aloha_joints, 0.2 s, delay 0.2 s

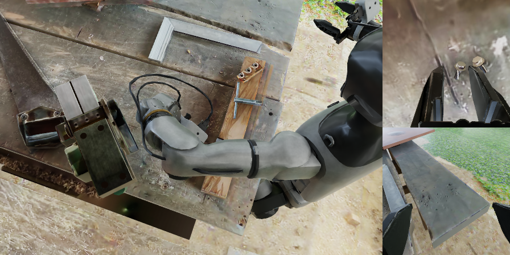R joints -6 -16 -33 -46 11 65 40, 302 -210 145, 92 26 -29, 26 -96 -2, 82. L joints -91 84 -118 15 11 -56 -46, 201 270 15, -15 -9 -98, -49 87 -1, 24. Camera -51 355 828, 31 -15 -94, -44 -90 0
[-1.593, 1.468, -2.053, 0.266, 0.200, -0.981, -0.796, 0.29, -0.106, -0.281, -0.575, -0.800, 0.192, 1.133, 0.701, 1.00]

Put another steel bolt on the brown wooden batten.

[-1.587, 1.473, -2.060, 0.245, 0.204, -0.956, -0.800, 0.00, -0.106, -0.281, -0.575, -0.800, 0.192, 1.133, 0.701, 1.00]
